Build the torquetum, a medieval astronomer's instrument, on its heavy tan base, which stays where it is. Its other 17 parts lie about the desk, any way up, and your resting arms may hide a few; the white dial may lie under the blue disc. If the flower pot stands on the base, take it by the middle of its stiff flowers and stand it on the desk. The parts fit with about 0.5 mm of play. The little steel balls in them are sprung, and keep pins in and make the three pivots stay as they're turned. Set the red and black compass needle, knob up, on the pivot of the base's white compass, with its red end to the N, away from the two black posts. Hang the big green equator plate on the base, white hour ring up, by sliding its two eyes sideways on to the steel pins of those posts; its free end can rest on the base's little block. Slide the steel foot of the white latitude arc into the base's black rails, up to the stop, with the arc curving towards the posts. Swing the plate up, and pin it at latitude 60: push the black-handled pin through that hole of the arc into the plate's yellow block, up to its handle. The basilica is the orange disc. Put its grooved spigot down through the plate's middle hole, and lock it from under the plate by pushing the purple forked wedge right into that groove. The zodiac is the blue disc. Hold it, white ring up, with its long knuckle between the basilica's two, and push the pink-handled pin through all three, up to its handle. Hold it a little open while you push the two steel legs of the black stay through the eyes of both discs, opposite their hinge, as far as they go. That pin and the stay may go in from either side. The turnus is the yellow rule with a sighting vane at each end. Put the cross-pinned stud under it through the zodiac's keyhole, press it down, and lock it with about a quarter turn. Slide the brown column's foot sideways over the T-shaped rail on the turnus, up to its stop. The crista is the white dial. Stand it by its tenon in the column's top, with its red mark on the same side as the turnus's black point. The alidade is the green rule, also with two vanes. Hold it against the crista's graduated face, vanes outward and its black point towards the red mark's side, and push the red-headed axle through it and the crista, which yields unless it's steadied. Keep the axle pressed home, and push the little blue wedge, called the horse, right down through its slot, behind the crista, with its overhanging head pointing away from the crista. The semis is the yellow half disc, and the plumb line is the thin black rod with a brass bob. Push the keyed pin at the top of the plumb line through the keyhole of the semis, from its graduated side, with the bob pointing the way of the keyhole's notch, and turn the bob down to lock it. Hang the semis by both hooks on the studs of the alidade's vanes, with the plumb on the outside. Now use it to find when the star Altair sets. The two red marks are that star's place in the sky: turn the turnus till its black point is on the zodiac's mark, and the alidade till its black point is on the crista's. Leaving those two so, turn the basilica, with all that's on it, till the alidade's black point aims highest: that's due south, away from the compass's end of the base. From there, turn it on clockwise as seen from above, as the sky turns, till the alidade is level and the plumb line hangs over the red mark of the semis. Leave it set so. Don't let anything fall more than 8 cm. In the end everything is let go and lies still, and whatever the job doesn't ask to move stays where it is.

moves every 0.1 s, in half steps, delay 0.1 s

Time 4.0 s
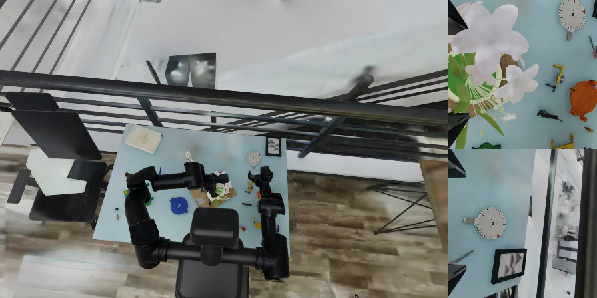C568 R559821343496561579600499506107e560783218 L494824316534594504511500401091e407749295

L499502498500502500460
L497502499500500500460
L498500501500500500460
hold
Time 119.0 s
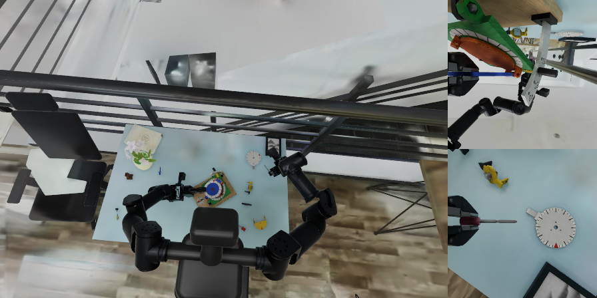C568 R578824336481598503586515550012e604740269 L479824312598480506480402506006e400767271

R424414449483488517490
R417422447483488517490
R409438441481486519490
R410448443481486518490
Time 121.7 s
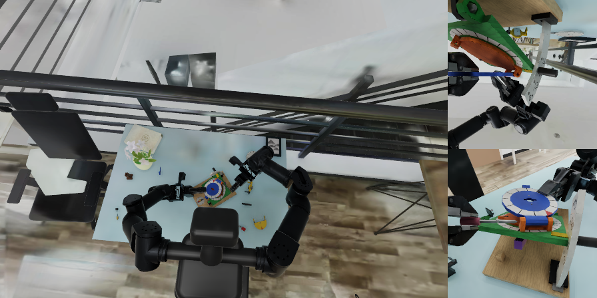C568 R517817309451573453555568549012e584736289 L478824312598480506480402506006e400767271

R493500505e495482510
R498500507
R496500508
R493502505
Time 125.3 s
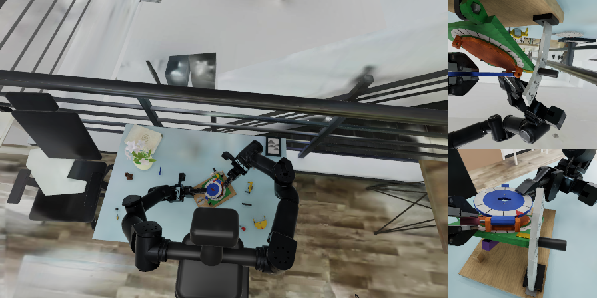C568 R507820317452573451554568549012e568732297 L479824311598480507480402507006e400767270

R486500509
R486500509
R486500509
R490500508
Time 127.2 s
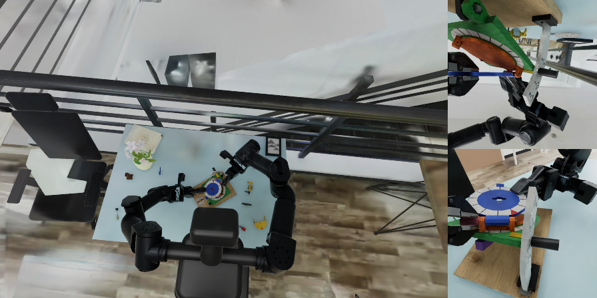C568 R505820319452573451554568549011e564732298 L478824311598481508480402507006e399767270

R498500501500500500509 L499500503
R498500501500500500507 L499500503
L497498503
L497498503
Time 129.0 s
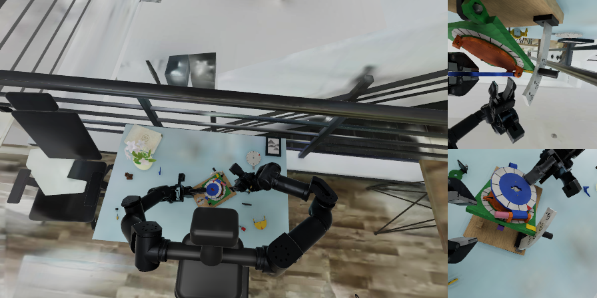C568 R519813314455588517562517577050e606730271 L478824311598480507480402507006e399767270

R542570392553552511521
R541582388540560511526e514568374
R540592386532566512516
R541598396524570513509
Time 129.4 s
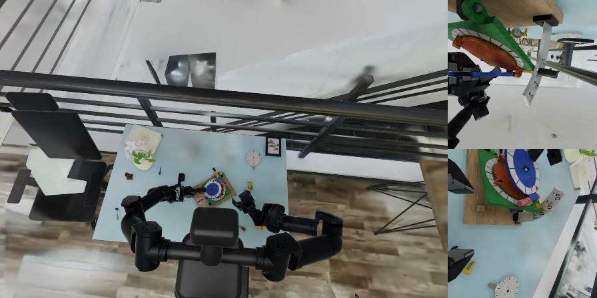C568 R528823302468565569588493548081e614741244 L478824311598480508480402507006e399767270

R536604398518570515500
R534594422513562512500
R528588437506554511500
R525562463502538506500
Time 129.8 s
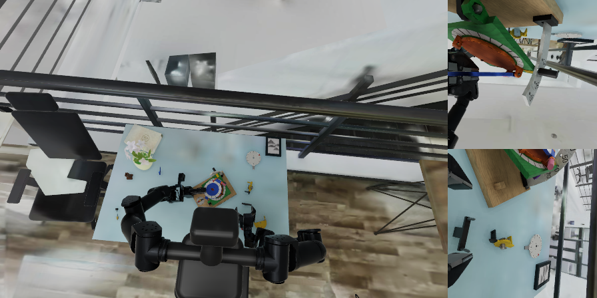C568 R537840288501551586600498501086e603761233 L478824311598480508480402507006e399767270

R517544477501524504500e461534457
R512520492501512502500e482516468
R505510490
R501502496
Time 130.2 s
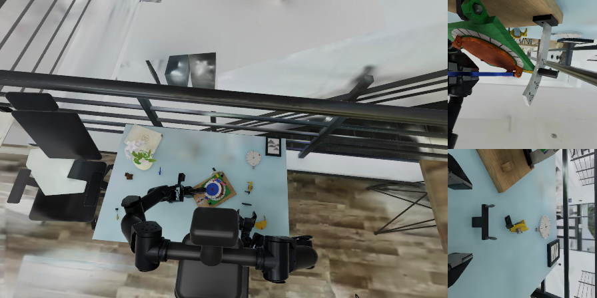C568 R540847284512550586599501485086e596768227 L478824311598480508480402507006e399767270

hold
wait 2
R500508513
R503516527
R507520538
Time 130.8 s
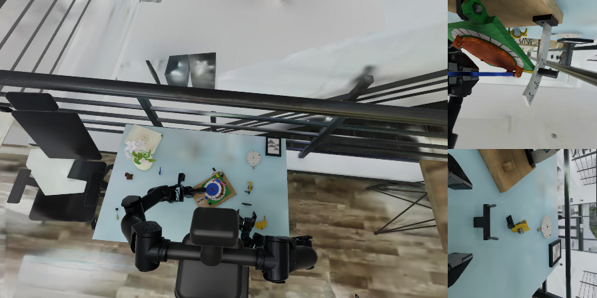C568 R540848285512551585599501485086e595768227 L478824311598480508480402507006e399767270

R509520542
R506516534
R504510528
R502504516500500500460
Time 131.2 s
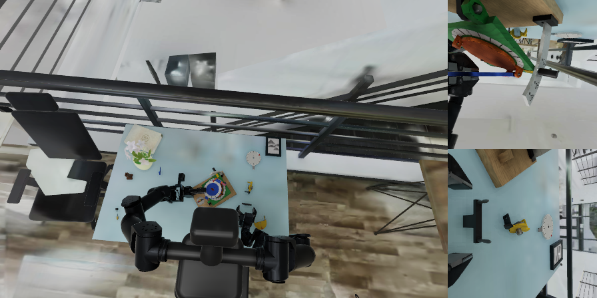C568 R541852291512551585599501485086e594770229 L478824311598480508480402507006e399767270

R503500508500500500460
R501500502500500500460
R503500501500500500460
R503500501500500500460
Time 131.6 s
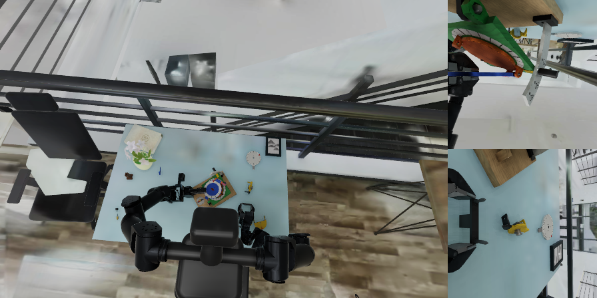C568 R541852293512551585599501485062e593770229 L478824311598480508480402507006e399767270

R503500501502500499460
hold
hold
hold
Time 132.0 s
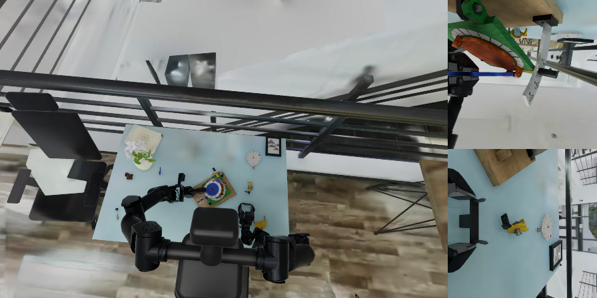C568 R542852293512550586599501485062e593770229 L478824311598480508480402507006e399767270

hold
R500486500
R500474500
R503466501489496498490
R504466501477492495490
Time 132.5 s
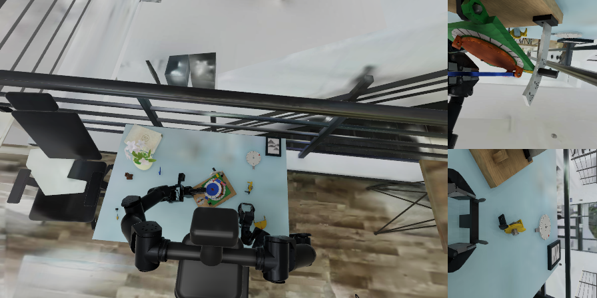C568 R541850292512552585599500486062e596768230 L478824311598480508480402507006e399767270

R512470504457486494490
R518482504438482493490
R522482513433478490490
R523482524435476489490
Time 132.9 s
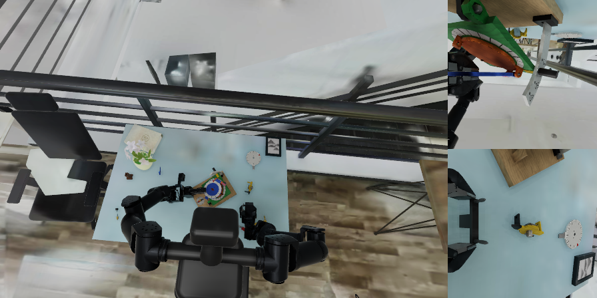C568 R544849288508580559600492498062e606757237 L478824311598480508480402507006e399767270

R527486527436476489490e509464567
R530488530436478489490e487484577
R529496528435480489490
R531500527435480489490
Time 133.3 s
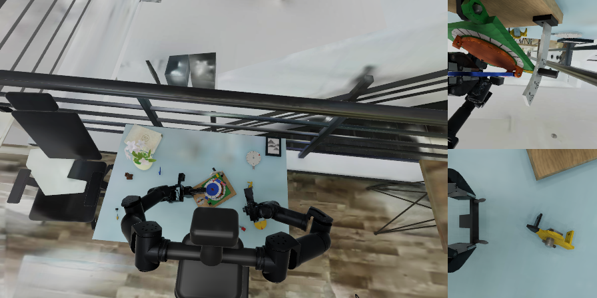C568 R549849286509599511597489520062e607750252 L478824311598480508480402507006e399767270

R532502529436480489490
R532506525441480489490
R525504521454484491490
R521504516465490491490
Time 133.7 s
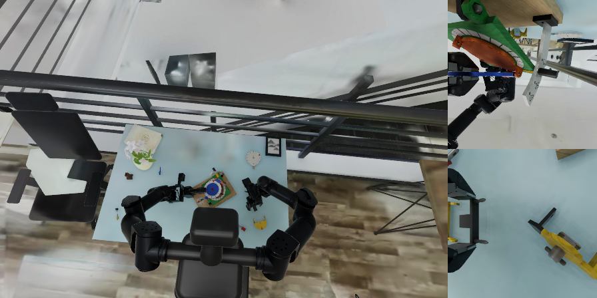C568 R555850288516593468593497538062e592752272 L478824311598480508480402507006e399767270

R514502510477494495490
R512500509486496497490
R508500504495498498490
hold
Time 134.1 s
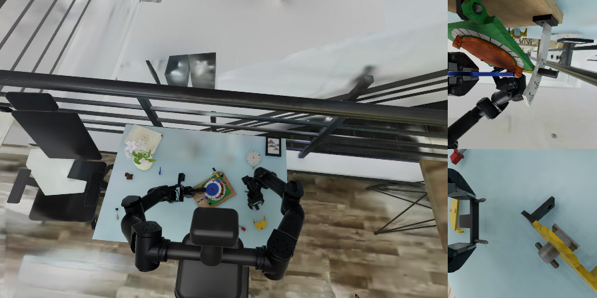C568 R558850289520587455591500542062e581753281 L478824311598480508480402507006e399767270

Re498492507
Re499492509
R505498502
R503498501
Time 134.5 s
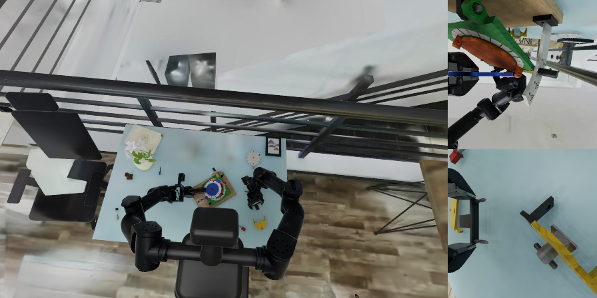C568 R558850289521587455591500542062e580752282 L478824311598480508480402507006e399767270

hold
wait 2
R503510501
R501524502
R497530499
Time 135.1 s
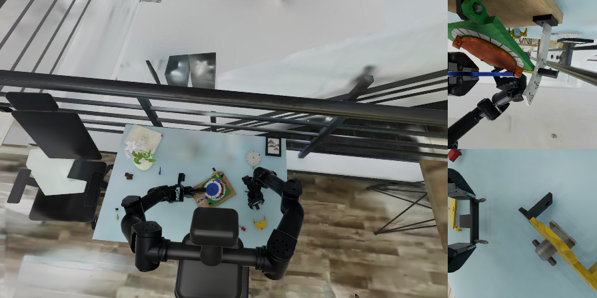C568 R559851289521587455591500542062e580752282 L478824311598480508480402507006e399767270

R495528498
R495516498498500501523e483496512
R495504498498500501523e491490512
R503500503502498499520
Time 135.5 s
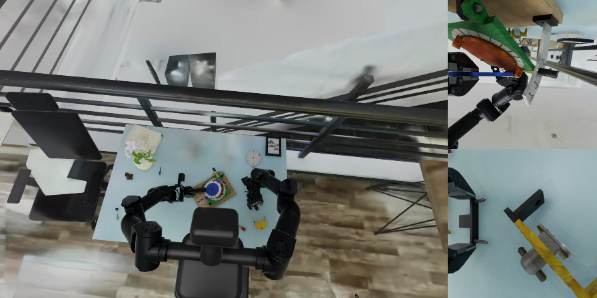C568 R558856289520587454591500541071e576753283 L478824311598480508480402507006e399767270

R501500504502498499506
hold
hold
hold
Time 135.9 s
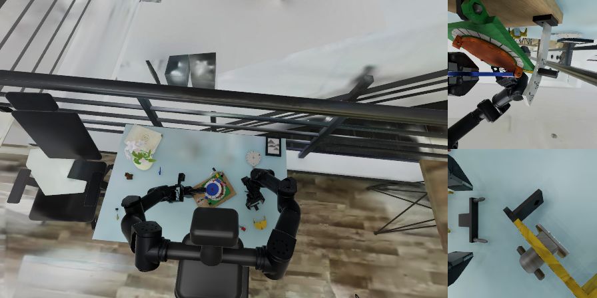C568 R558856289521587455591500542083e576752284 L478824311598480508480402507006e399767270

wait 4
R498486505
R494474513
R492466520
R493464522
R502462518508502504500e535460509
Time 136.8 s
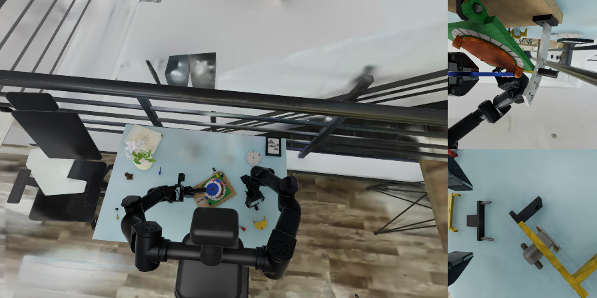C568 R557851292522587455590500543083e578750284 L478824311598480508480402507006e399767270

R514460516513502508500e564452496
R537462508533500514500
R543468502548500521500
R539476480560502532486
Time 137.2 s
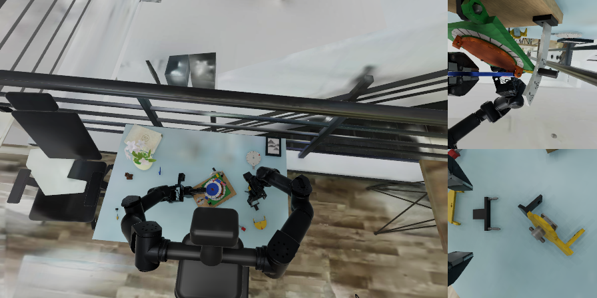C568 R560845295515594471590499543083e592742278 L478824311598480508480402507006e399767270

R532484471568502535486
R526490455566502536478
R520498448563502535486
R516508443556502531484
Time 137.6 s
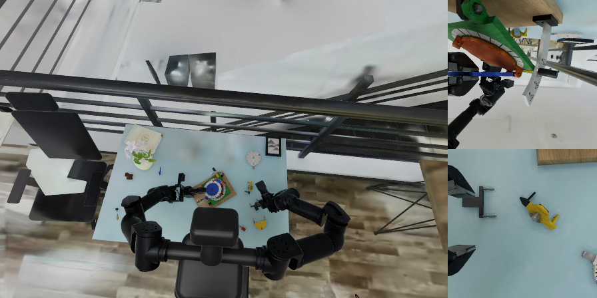C568 R565842296491597523590498543064e617732249 L478824311598480508480402507006e399767270

R511516436548502527491
R507522442545502524487
R507528442542502523491
R499534445544500522494
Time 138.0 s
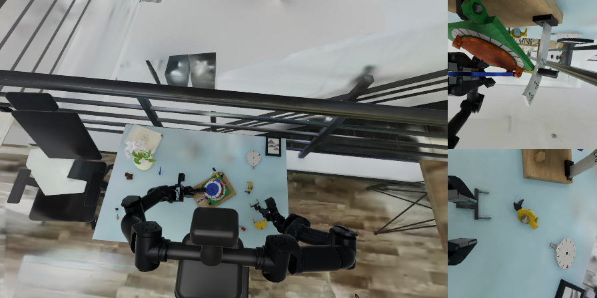C568 R566842291473576559591499542048e621730232 L478824311598480508480402507006e399767270

R492538448545500524500
R482540449537498521500
R477540455531498516500e439608473
R478532468521500512500e445584471
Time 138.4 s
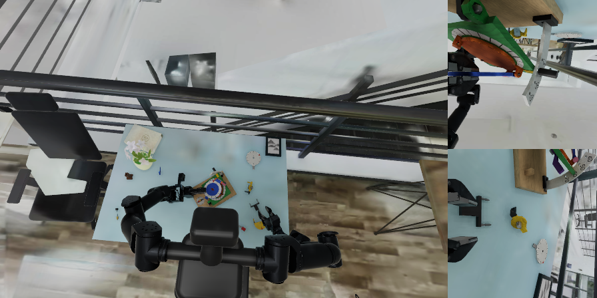C568 R565846284463548580591500542044e614747230 L478824311598480508480402507006e399767270

R482528474513502508500
R488514485506500504500
R496506495
hold
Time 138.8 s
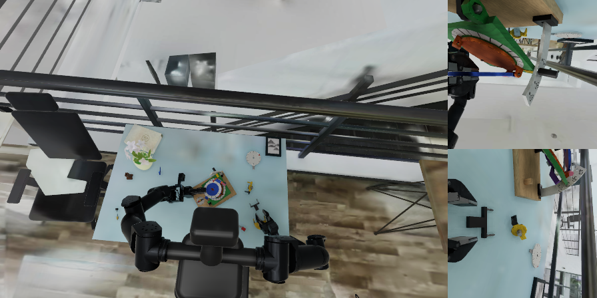C568 R561850281461539584591501542044e606758227 L478824311598480508480402507006e399767270

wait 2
R496506512
R490512525497502499500
R481514536
R479512542
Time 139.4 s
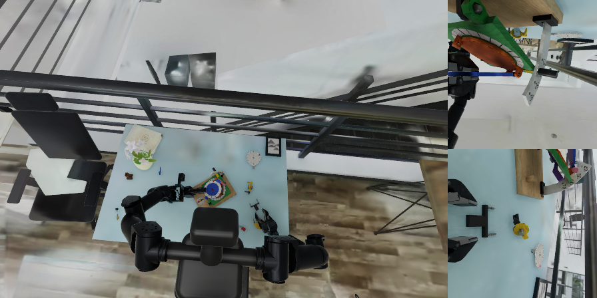C568 R561852283462540583591500541044e605759228 L478824311598480508480402507006e399767270

R483510536
R487508528
R493504515500500500460
R496500506501500502460
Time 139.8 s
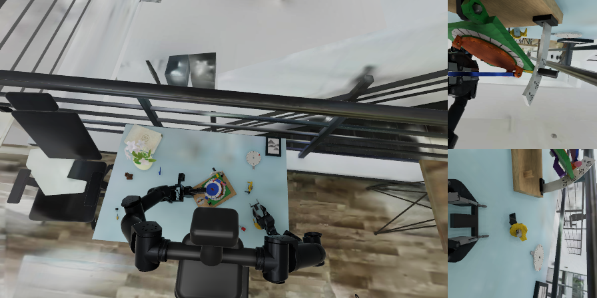C568 R558854289462540583591501541044e604761230 L478824311598480508480402507006e399767270

R499498503501500502467
R498500501500500500481
R498500501500500500481
R498500501500500500481
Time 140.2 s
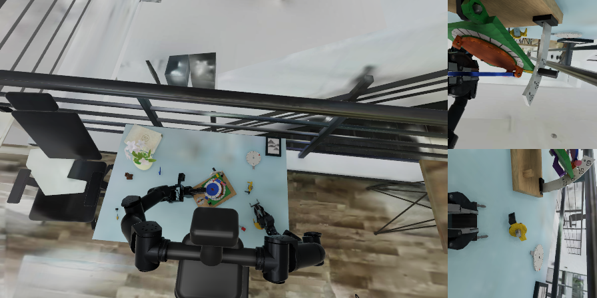C568 R558855289462540583591501541020e604761230 L478824311598480508480402507006e399767270

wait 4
R498484501
R498470501
R496448489499484496490
R493436475497470491490
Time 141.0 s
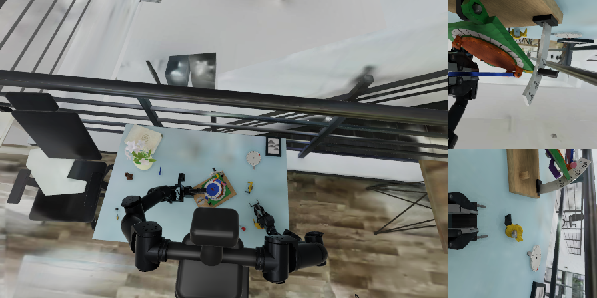C568 R556851289460540582590501544020e607757231 L478824311598480508480402507006e399767270

R482430468497448480490
R466432463498430471490
R460436476507428466490
R456442484514430463490
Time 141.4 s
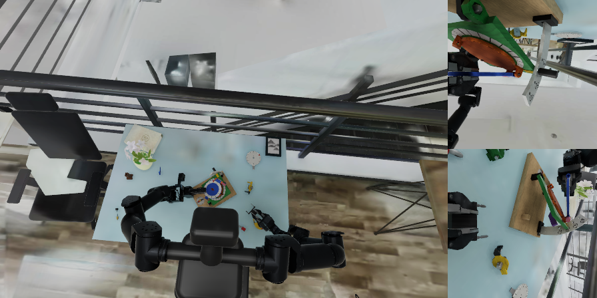C568 R551841280440550562569492572020e617741232 L478824311598480508480402507006e399767270

R445452488524432462490
R440454494533436461490
R432460495541442460490
R430462495548446462490
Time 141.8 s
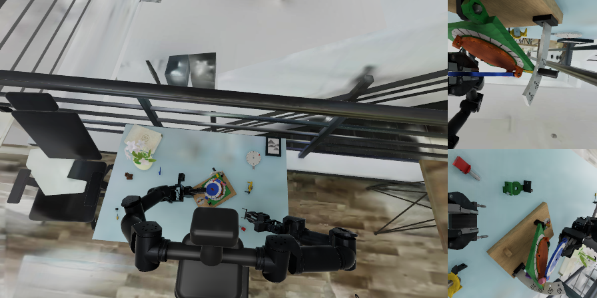C568 R539832275432564536512462591020e621729232 L478824311598480508480402507006e399767270

R423468493555452463490
R421474492560460466490
R413480489563468473490
R414486486567476478490e464590494
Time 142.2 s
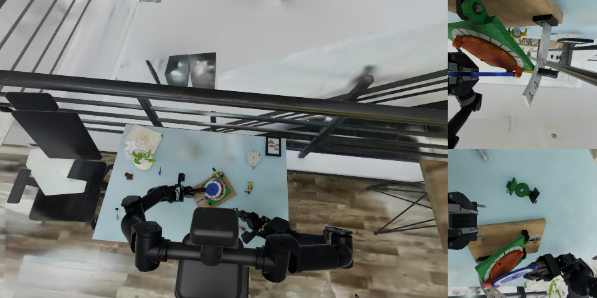C568 R526827277439566544469429563020e619734233 L478824311598480508480402507006e399767270

R413494489570484483490e444614486
R414502492573492489490
R413512501571500496490
R415516511573504502490
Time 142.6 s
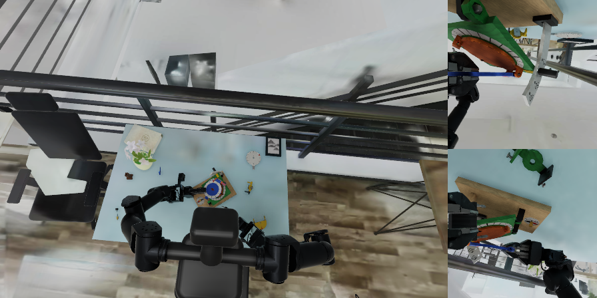C568 R511823280441541570455412514020e608754232 L478824311598480508480402507006e399767270

R424518525561506506490
R434522536549508506490
R454516538529506504490
R465514527514502503490
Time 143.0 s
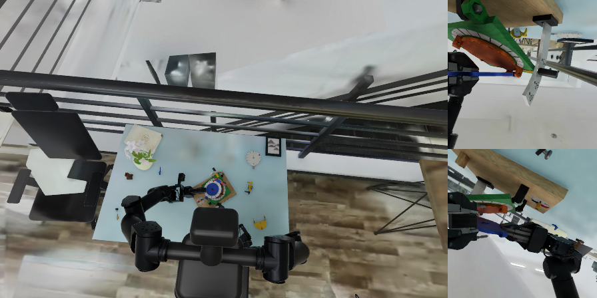C568 R497825287444507583458412479020e587774230 L478824311598480508480402507006e399767270

R475510520
R478508514
R486504507
R495502504
